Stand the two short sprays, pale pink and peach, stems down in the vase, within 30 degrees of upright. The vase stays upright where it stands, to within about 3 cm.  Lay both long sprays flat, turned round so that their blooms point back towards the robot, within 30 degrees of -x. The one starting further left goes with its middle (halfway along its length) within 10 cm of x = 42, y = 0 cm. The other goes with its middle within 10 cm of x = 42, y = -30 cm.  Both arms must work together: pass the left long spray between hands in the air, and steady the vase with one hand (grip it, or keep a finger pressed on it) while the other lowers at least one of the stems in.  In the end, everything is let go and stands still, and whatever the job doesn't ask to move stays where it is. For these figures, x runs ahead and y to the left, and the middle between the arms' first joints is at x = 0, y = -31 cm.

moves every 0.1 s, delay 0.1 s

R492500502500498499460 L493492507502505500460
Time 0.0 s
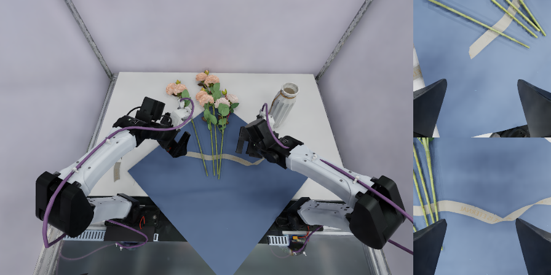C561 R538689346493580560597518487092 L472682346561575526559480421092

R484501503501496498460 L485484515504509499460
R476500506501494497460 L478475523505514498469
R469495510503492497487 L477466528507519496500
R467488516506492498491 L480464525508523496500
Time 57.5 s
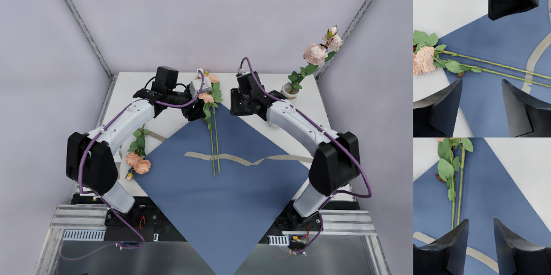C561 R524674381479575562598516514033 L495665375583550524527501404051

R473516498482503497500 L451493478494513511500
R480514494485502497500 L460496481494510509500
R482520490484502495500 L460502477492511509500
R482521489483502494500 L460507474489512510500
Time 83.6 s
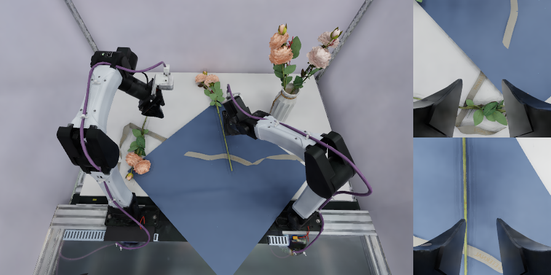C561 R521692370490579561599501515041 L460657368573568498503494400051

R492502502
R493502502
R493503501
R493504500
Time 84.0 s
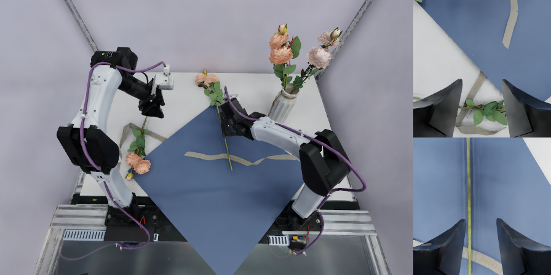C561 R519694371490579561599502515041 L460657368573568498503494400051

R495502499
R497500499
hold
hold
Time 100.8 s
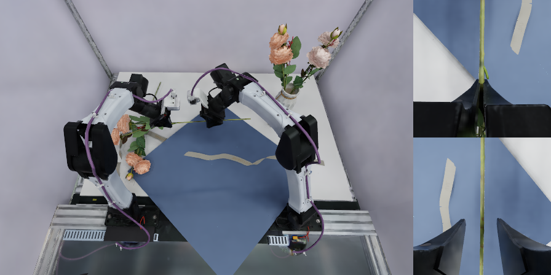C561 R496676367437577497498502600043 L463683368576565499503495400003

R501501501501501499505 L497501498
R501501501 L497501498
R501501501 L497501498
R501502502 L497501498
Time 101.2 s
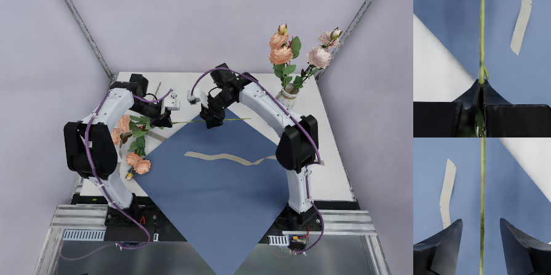C561 R496676367437577497498502600050 L463683368576565499503495400003

R504490502502501500500 L497501498
R507478502504501501500 L497501498
R511464501507501502500 L497501498
R513453499508501503500 L498501498
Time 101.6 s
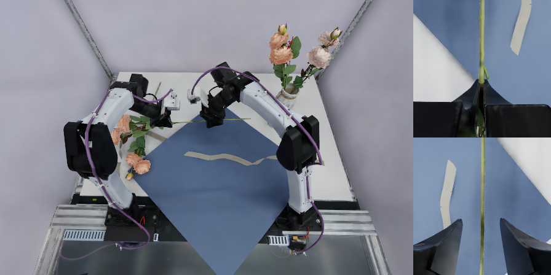C561 R496673366436577498498500600050 L463683368576565499503495400003

R517450499508502503500 L498501499
R515467500505501502500
R524483493502506500500 L500498502499497501498
R531496485498510499500 L503496504500493501498
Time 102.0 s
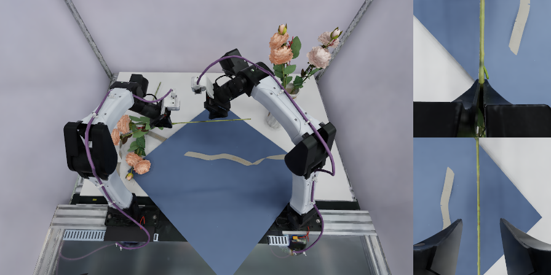C561 R499657366431572507499490600050 L463683367576565498503494400003

R536501480497513499500 L504494506500491501498
R537501481498517500500 L507492510500486501498
R537504485498520500500 L509492512499482502498
R535511488497520499500 L508496514498481502498
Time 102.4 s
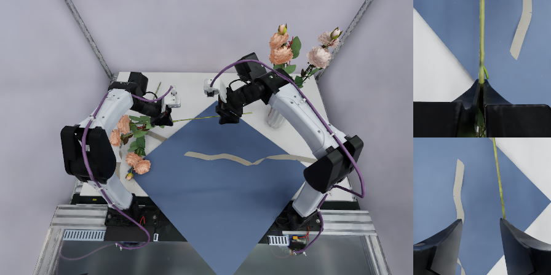C561 R509653356430571511509493599050 L465679368577564504509495401003

R536515490496522499500 L507495517499479503498
R537517490496522499500 L506495519499477503498
R536517490496522498500 L505495519499477503498
R537514489496522498500 L506494520500476503498
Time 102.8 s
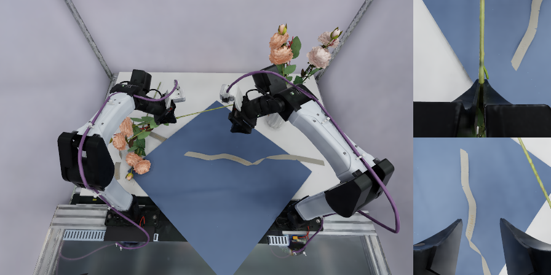C561 R519653348432570520526497597050 L469676370575564515525493403003

R537513489496523498500 L506494522500475503498
R536516489495522498500 L505495522501476503498
R526517496495516497500 L508494523501473502498
R515516504496511497500 L509493525501470502498
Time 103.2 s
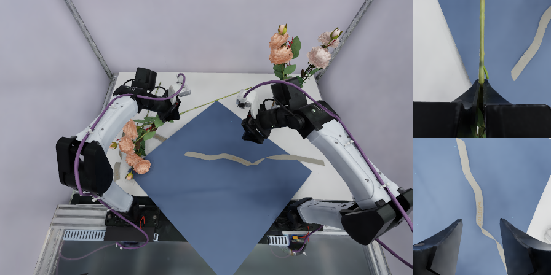C561 R529652341435569531542500591050 L472673373570566526541493409003

R507518510496507496500 L513493526502467502498
R506520510496506495500 L514492527502466502498
R506520510497505495500 L516493528503464501498
R505520510497504495500 L516494529504463501498
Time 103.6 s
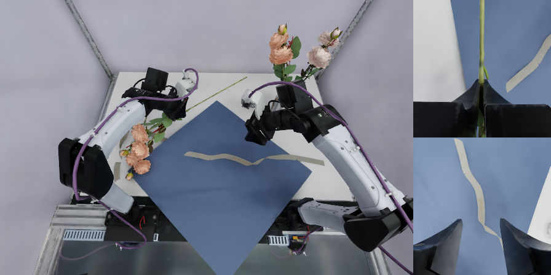C561 R531652340435569533546501589050 L478673375561569539560492420003

R505520510497504495500 L520496530506462500498
R505519511497504495500 L523498532506462500498
R505519511497504495500 L526504533506462500498
R505518511497504495500 L528510533506461500498
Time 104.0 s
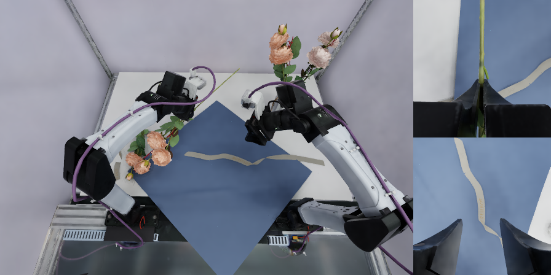C561 R531652340435569533546501589050 L485673377547571553579494438003

R505518511497504495500 L526520530506461500498
R505518511497504495500 L525526528507462499498
R505518511497504495500 L516519527508468499498
R505518511497504495500 L510522527509472498498
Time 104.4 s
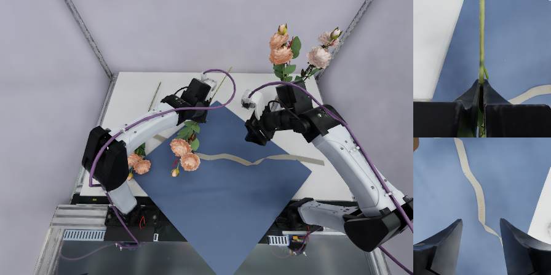C561 R531652340436569533546501589050 L495681378529573562592497460003

R504517509498504496500 L507525526510476498498
R503512506499503497500 L508532525510477498498
R502505503 L506529520508482499498
R500500503 L503537515506485500498
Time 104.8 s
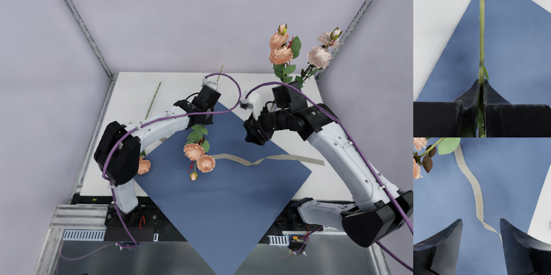C561 R532657342440573533549502587050 L497688381519571568597497476003

R500499502 L500536514506487500498
L500535515507487500498
L501533514507489500498
L501529513507490500498
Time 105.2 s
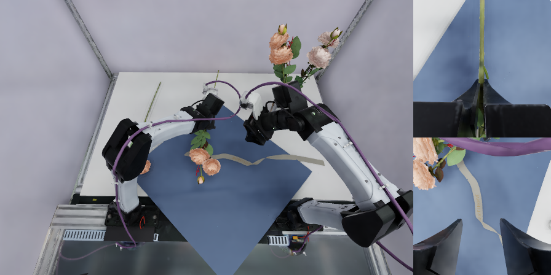C561 R532657343440573533550501587050 L498697382514571569598497483003

L500523513507492500498
L499520513507492500498
L498519512506493501498
L497519511506493501498
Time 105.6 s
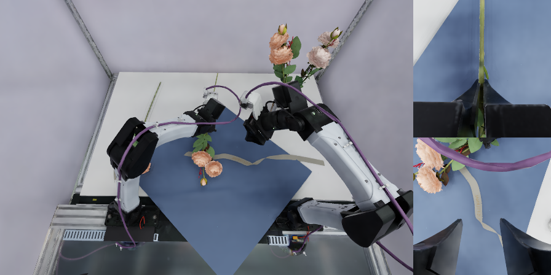C561 R532656343440572534550501587050 L499702382513570570599496485003

L497519511506493502498
L496519510506493502498
L497518510505494502498
L496516509505494502498
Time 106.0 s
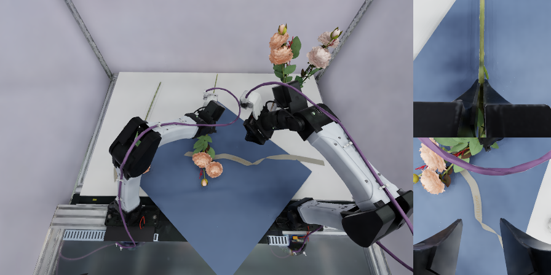C561 R532656343440572534550501587050 L499705383513570570599496485003

L496513509505494502498
L496511509505494502498
L496510509505494502498
L496511508505494502498
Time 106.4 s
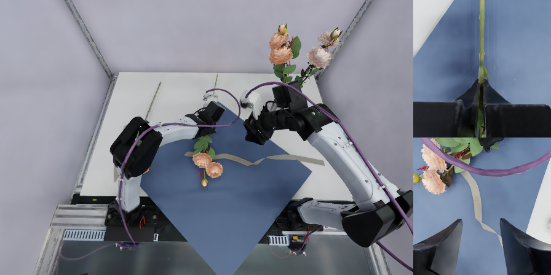C561 R532656343440572534550501587050 L499706383513569571599496485003

L496511508505494502498
L495511508504494502498
L495511508504494502498
L495511508504494502498
L495510508504494502498
L495511508504494502498
L495510508504494502498
L495510508504494502498
L495510508504494502498
L495510508504494502498
L495510508504494502498
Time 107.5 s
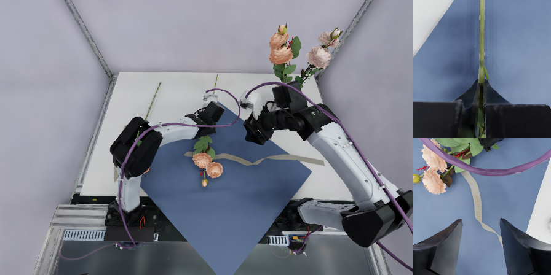C561 R532656343440572534550501587050 L499706383513569571599496485003

L495510507504494502498
L496506505503495502498
L498501504503497501498
L500497503503498500498
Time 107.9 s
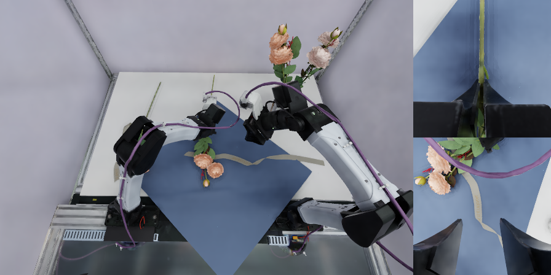C561 R532656343440572534550501587050 L498710384509568572599498489003

L500497503
L500498502
L499499501
hold
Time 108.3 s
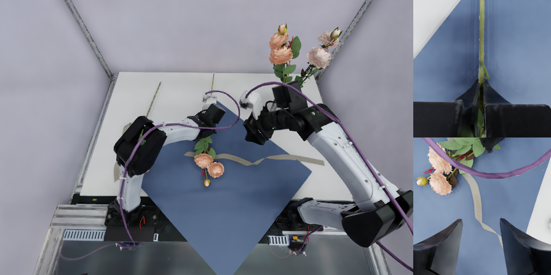C561 R532656343440572534550501587050 L498709385509567573599498490003

hold
hold
L500498501
L500498501501500501540
L500499501501500501540
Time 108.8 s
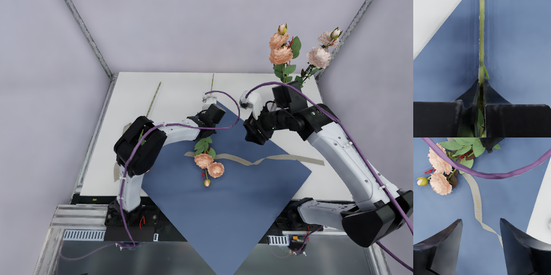C561 R532656343440572534550501587050 L498709385509567574599498490005

L500499501500500501536
L500499501500500500506
hold
hold
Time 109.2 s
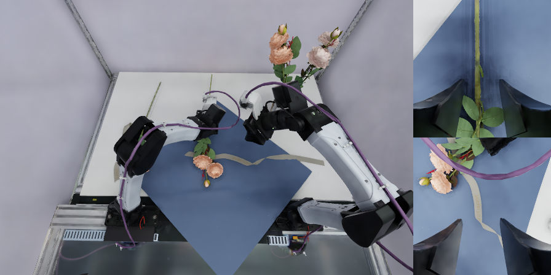C561 R532656343440572534550501587050 L498709385509567574600498490044

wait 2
L500484501
L500470501
L498447500
L498424500
